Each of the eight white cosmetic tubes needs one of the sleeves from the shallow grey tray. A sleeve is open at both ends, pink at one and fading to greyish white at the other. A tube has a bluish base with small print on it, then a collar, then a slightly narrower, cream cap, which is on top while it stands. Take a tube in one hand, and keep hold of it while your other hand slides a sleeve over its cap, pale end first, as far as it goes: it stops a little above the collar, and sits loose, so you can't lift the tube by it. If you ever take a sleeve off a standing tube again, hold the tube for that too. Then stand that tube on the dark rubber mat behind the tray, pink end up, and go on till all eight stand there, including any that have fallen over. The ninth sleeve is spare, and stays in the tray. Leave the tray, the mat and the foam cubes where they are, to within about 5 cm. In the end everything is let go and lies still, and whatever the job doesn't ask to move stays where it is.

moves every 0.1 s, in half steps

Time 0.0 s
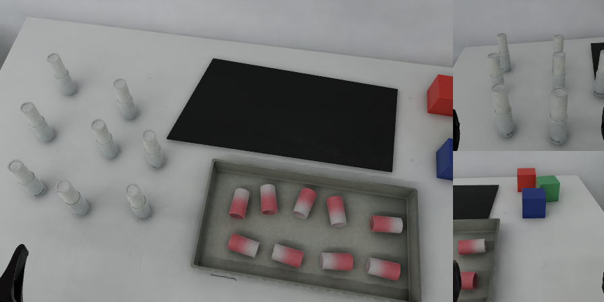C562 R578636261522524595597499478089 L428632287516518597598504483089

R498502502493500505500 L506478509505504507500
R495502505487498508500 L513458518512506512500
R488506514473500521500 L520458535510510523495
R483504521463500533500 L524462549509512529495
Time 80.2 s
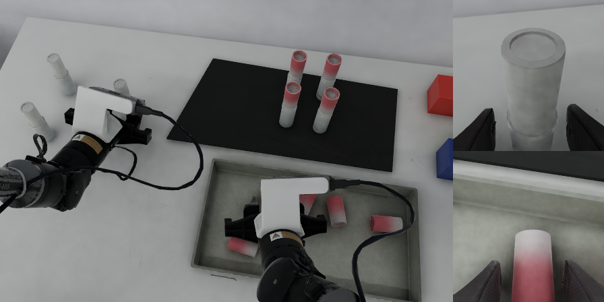C562 R517669316497567574600500504038 L458665360528540587595499470044

R499498506 L500492500
R501498504 L502492500
R503496504 L500492500
R502496502 L500494500
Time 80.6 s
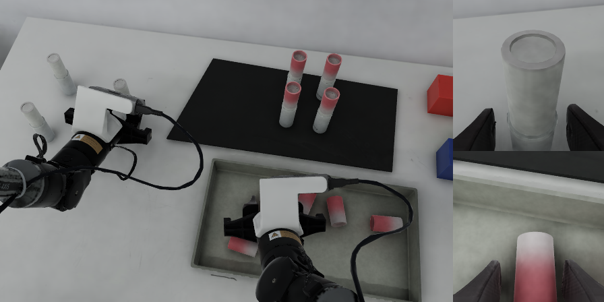C562 R517669316497567575600500504038 L458664360528540587595499470044

L500496500
hold
hold
hold
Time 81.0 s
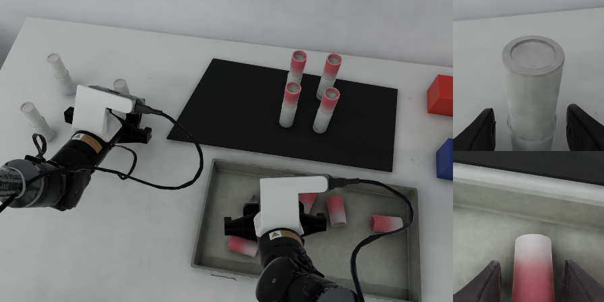C562 R517668316497566575600500504038 L458664360528540587595499470044

hold
hold
R500500500502500500478 L500500500500500500467
R500500500502500500478 L500500500500500500467
R500478498500500500490 L500480500500500500481
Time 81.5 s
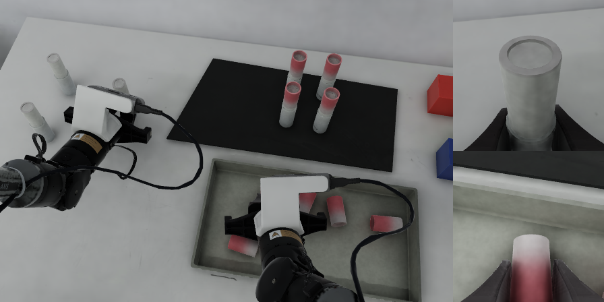C562 R517668317497565576600500504024 L458664360528540588595499470023

R499460496500500498493 L502460498500500500489
R495420493495500521493 L507436493500502500489
R486390488492500548493 L514422487498506502489
R479388483483502578490 L542436471502522512490
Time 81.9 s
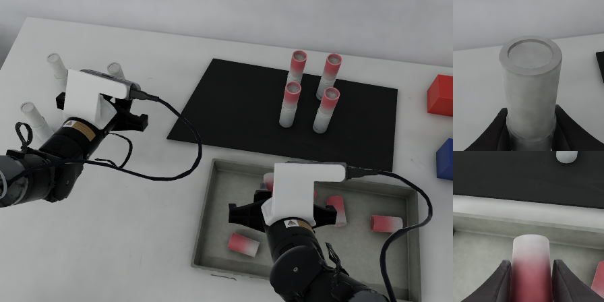C562 R518655316491565575599514500024 L459651360529537588595501468023

R476400478477500593490 L568454456505534517490
R471414471464500597490 L597484439508548523490
R465420463454498599490 L615508426510556525490
R462422456442494589490 L622520420512562524490
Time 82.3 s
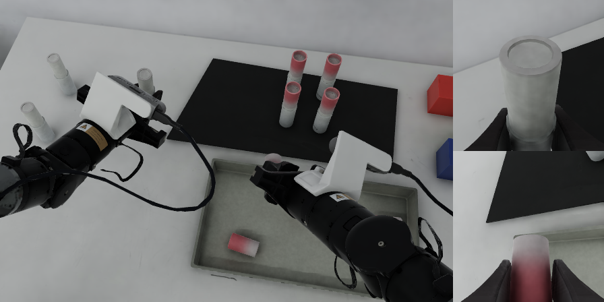C562 R516641315464563569582556491024 L471646353545536582585512448023

R460412454435490580490 L624518420518564521490
R462408456430490565490 L623518422519564517490
R466412455426490551490 L621522423519564515490
R472444464437490535490 L618524421518564513490
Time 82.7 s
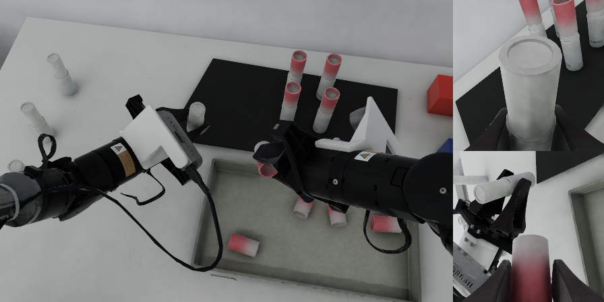C562 R512624312438565545556576468024 L493647339572533562554529421023

R475482474449490523490 L617518423520564511490
R480504479466492514490 L598496431515552508490
R481506483478494512490 L576482436511540504490
R483500483486494511490 L547472453504520501490
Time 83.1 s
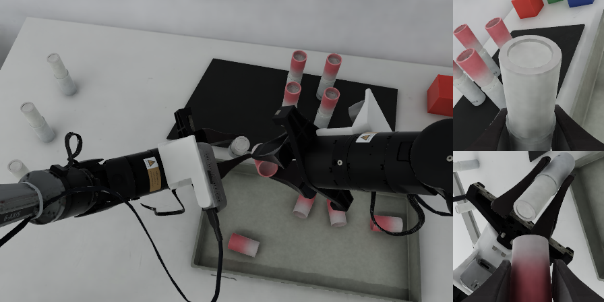C562 R512623311436568536555573459024 L507646328585531542528539413023

R483496485488496512490 L523460470500506498490
R483496485488496512490 L510470488
R483496485488496512490 L502492498494496499490
R484496487490496512490 L499512504492494501490
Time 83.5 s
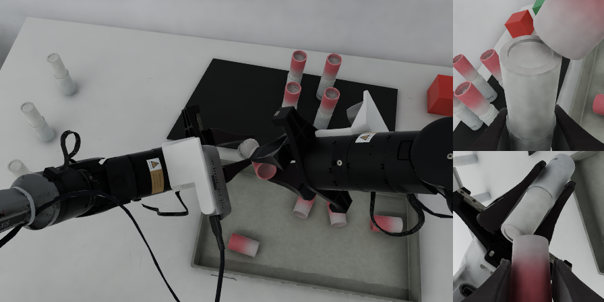C562 R511623310434568533554573457024 L510639324588529538524542412023

R488496492493498509490 L499512504492494501490
R493496495497498505490 L499512506492494501490
R495498497 L499512506492494501490
L499510506494494501490
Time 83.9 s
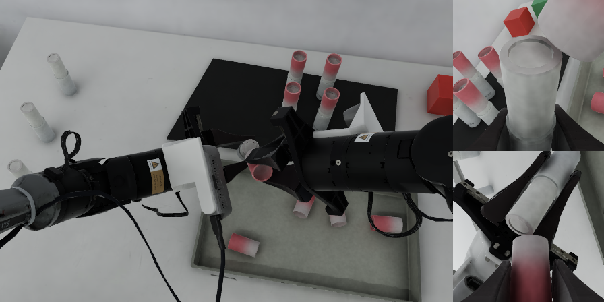C562 R510623309432567531552573456024 L510640324588530538524541412023

L501508504496496501490
L501506504
L500504502
L500504502
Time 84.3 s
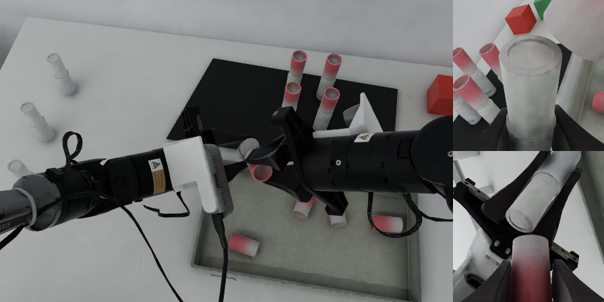C562 R510623309432567531552573456024 L510640324587530539525540412023

hold
R494508503504500499490
R491514506506498501490
R491516510506500501490
R496518513
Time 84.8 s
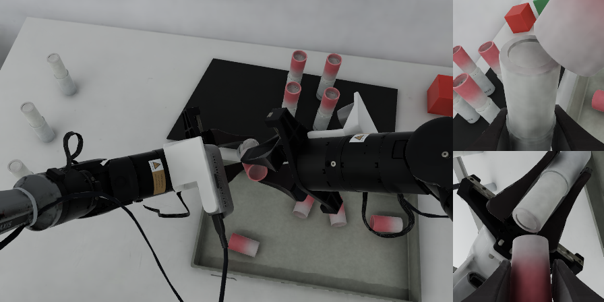C562 R508624309431565531552575459024 L510641324587531539525540412023

R509514515
R518508513
R519502515
R515500514
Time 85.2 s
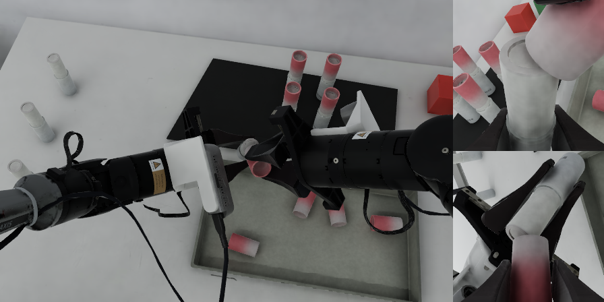C562 R509625311432566532552575458024 L510641325587531539526540412023

R493498509
R479496508
R477494508
R481494509
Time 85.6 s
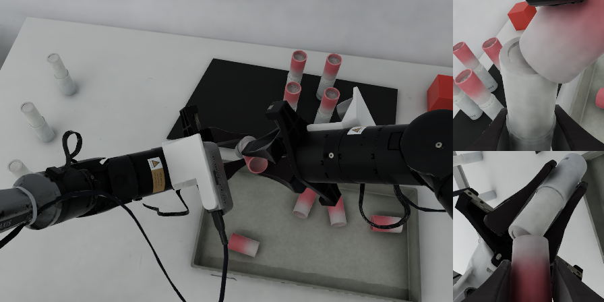C562 R508625313432566532552574457024 L509641326586531540527539412023

R495490517498504500490 L505498493
R506486525496506503490 L507498491
R502484526485516507490 L507498491
R497486521478524512490 L507498491
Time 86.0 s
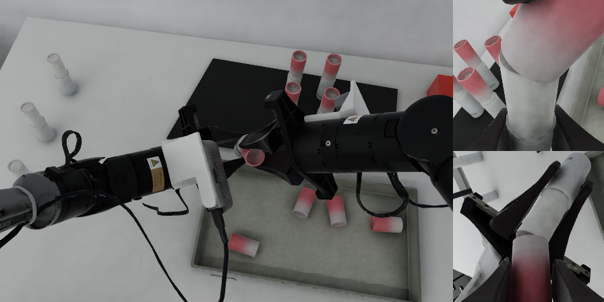C562 R508624314431567530549572451024 L509641326586531541528538412023

R493486521467538518490 L507498491
R490488522463546521490 L507498491
R493490517457550523490 L505498493
R496492515455552524490 L505498493
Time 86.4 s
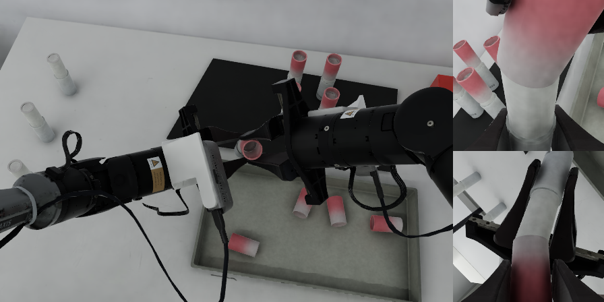C562 R507624316432567529528561425024 L509641326586531540527539412023

R500498512459550523490 L505498493
R502502510461548523490 L501498496
R504510510470538517490
R504518510478532514490
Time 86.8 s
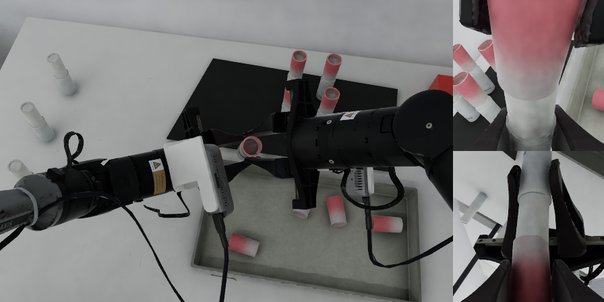C562 R507625316432567530506546411024 L510641325587531539526539412023

R504524511489520508509 L498498502
R502528514495512505500 L497498505
R502526514500508502500 L495498507
R500526512 L495498507
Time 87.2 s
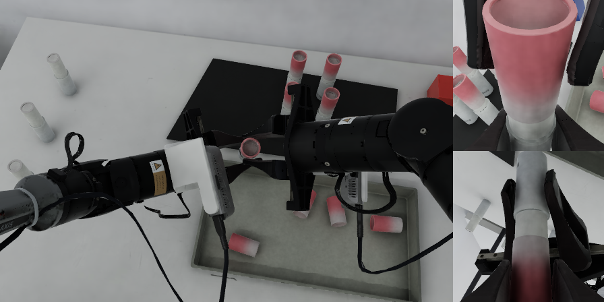C562 R507628317431566531498541409025 L510641324587531538525539412023

R502520510 L495500507
R501514508 L495500507
R503508504 L495500507
R502506502 L495500507
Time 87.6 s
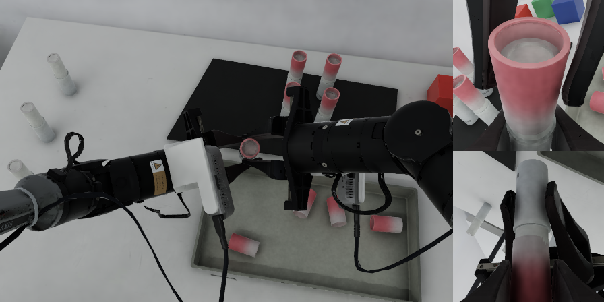C562 R507630318431565532498542409025 L510641324587531538525539412023

R502504502 L497500505
R502504502 L497500505
R502504502 L497500505
R502502502 L499500504
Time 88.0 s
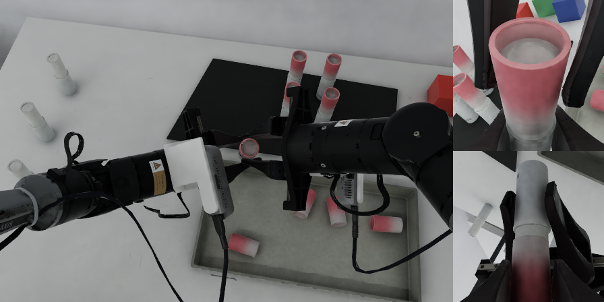C562 R507630318432565533497542409025 L510641324587531539525540412023

L498498502
hold
hold
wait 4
R502500500500500498514
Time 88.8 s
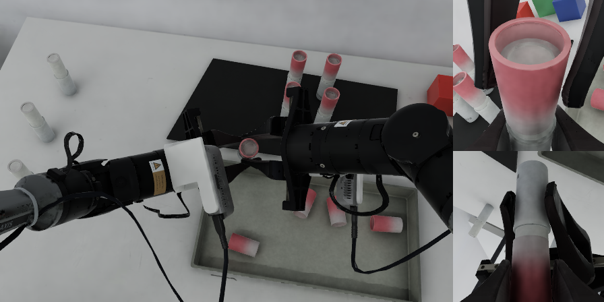C562 R507630319432565533496542409028 L510641324587531539525540412023

R502500500500500498514
R513482494498498500507
R520464486
R545454476512482488500 L502496526494494499490
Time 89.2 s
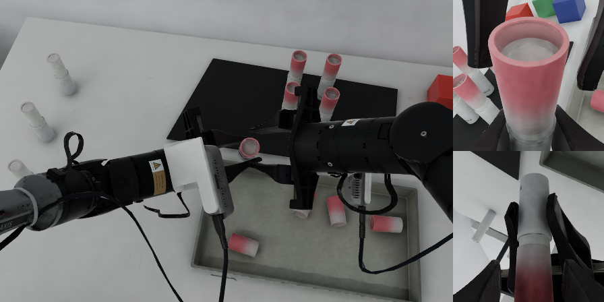C562 R510629318434567534496542409038 L510641325587530539525539412023

R560450470528466473500 L506492550487490498490
R570470472543446454500 L512494593477482496490
R573492475553432440500 L513506626467474497490
R572512480554422434500 L511522646459466499490
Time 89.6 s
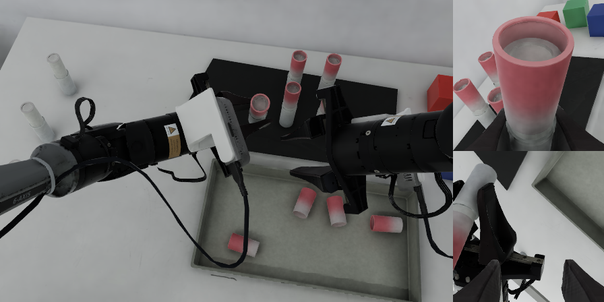C562 R522626314442575531533556424038 L514636340585530543535529411023

R570522484551416432500 L510532655455460499490
R567528487545412433500 L510550653455456498490
R565530487542410434500 L505564651457450495490
R563530489538408437500 L499588628467454496490
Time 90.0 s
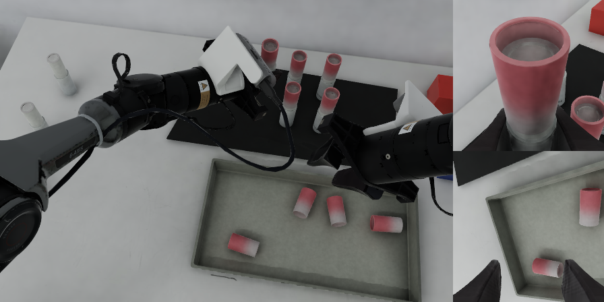C562 R532631312455585527575553460038 L518642361578537551552508415023

R561532492534406437500 L496600606475460496490
R559534492526402437500 L491590568488472500490
R559538492522400437500 L487570541496480503490
R558542492514398439500 L488538522503488504490
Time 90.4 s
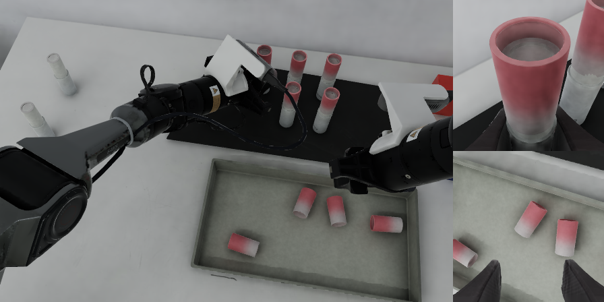C562 R543636310473594523595522522038 L518662373570542558565495424023

R556544493510396439500 L491516516507492505490
R551546491504394440500 L494500511507494505490
R551544491498392441500 L493500507505496507490
R551546491490392443500 L493500505503496508490
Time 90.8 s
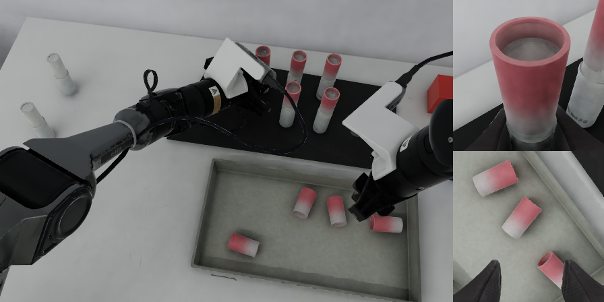C562 R550643308491598516569495572038 L518663374570540560567496426023

R555548491486392443500 L492500503503498508490
R553550491481398448500 L492500503503498508490
R551552491476406453500 L492500503501498508490
R543558489472436464500 L492500503501498508490
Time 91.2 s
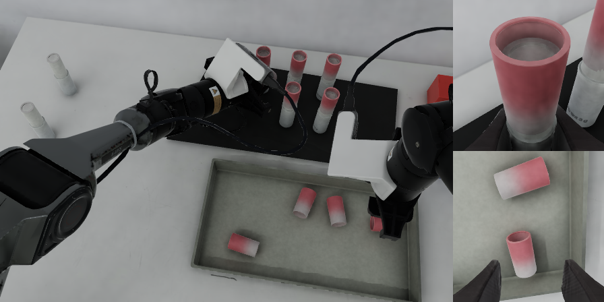C562 R556651308507599509520490597038 L518663374569540560566497425023

R534560488471460474500 L492500503501496506490
R525540492481480481500 L492500503
R521518492487490486500 L492500503
R517504493492492489500 L494500501
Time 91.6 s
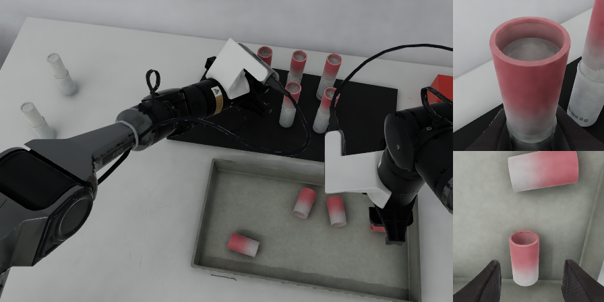C562 R558657307511599502510497599038 L518663374568541561567499426023

R517500493492494489500 L496500501
R517500493492494489500 L496500501
R517500491492496489500
R513502492494496491500
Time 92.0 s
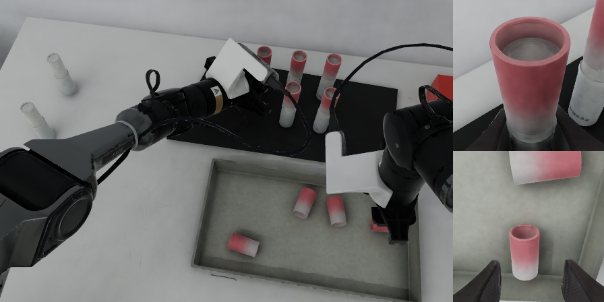C562 R559657307514599501508498600038 L518663374568541561567499426023

R507502495495498495500
R504500497
hold
hold
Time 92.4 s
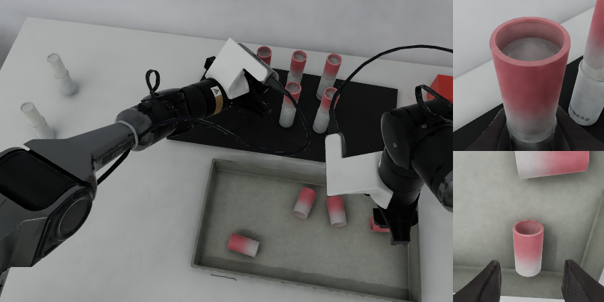C562 R559657307515599499507500600038 L518663374568541561567499426023

hold
hold
L498500500500500500522
L500500500500500500522
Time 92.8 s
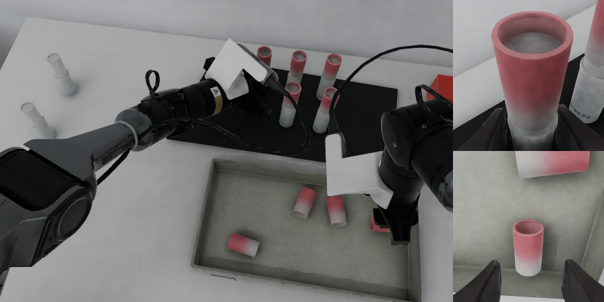C562 R560657307515599499507500600038 L517664374567542561568499426036

L490482491500502500514
L487460482
L458440456500506498500
L437422438500508498500
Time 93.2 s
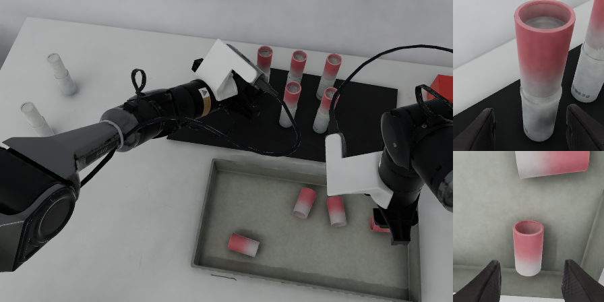C562 R560657307515599499507500600038 L513662371566545561568499427044

L414424421498510498500
L400434414498512498500
L393450409495512497500
L389462407493510495500
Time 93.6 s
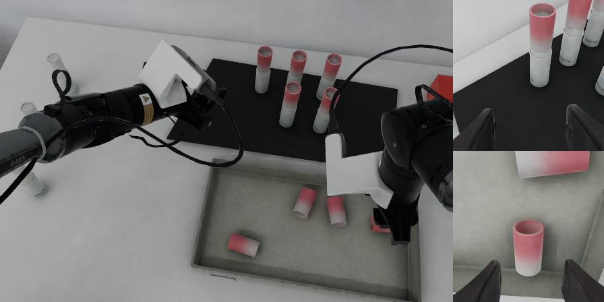C562 R560657307516599499507500600038 L494649358567546558565499424044

L387470408493508493500
L387476408493504493500
L385482408492500491500
L381488411490496491500
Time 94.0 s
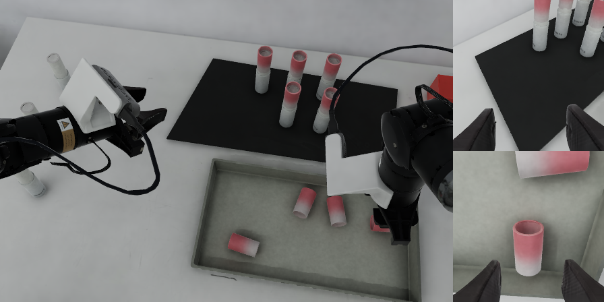C562 R560657307516599499507500600038 L470640341568545557565497424044

L378494415490490490500
L376498418490486488500
L375502422489480486500
L375504424489474484500
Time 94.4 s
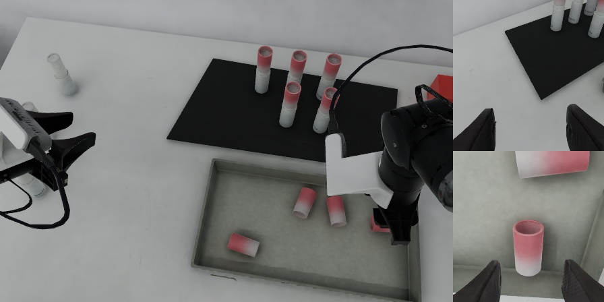C562 R560657307516599499507500600038 L446635327563543565573496432044

L374512426489468484500
L373518430491464483500
L382538441492464487500
L394556449492468491500
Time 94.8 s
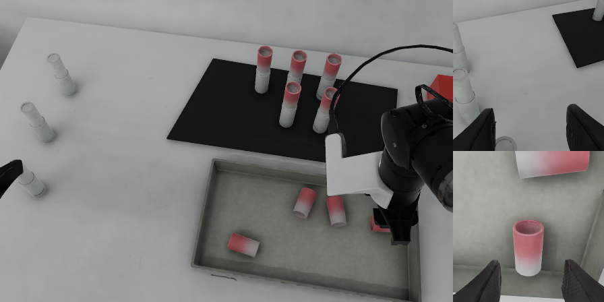C562 R560657307516599499507500600038 L424636316548542577586494450044

L434582473492486499500
L470600493493504505500
L497600507490512504500
L502590514490512504500
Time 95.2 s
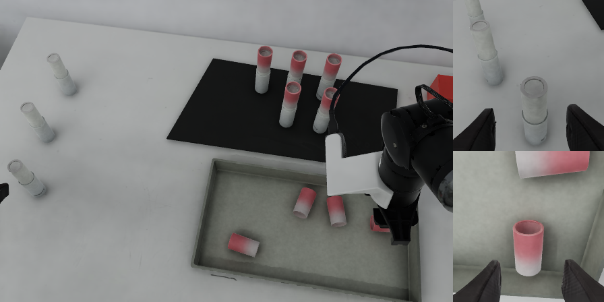C562 R560657307516599499507500600038 L417646313544546577586504449044

L506564511491506495500
L509544507490504490500
L511530502491502485500
L513526502491500485500
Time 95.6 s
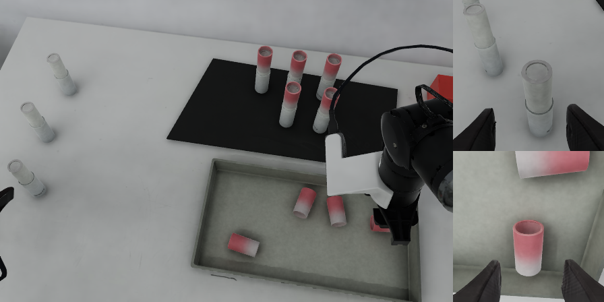C562 R560657307516599499507500600038 L417650314543548576585506447044

L513524502491500485500
L511524502491500485500
L508522501492500487500
L508516499494502489500
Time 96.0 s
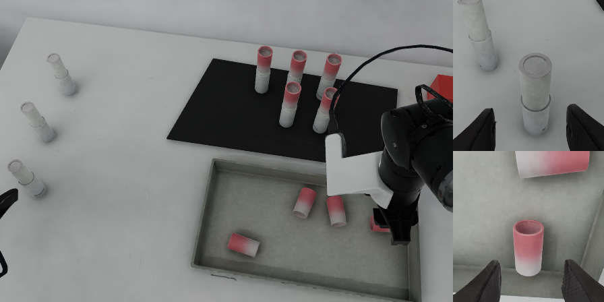C562 R560657307516599499507500600038 L418653314545549575585501448044

L506506499499502492500
L504500501
L502498502
hold
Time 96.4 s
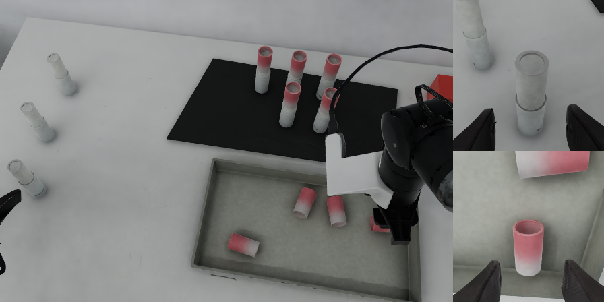C562 R560657307516599499507500600038 L419653314547548574585498447044

hold
hold
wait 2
R502520500 L508514511
R504538497 L516528524
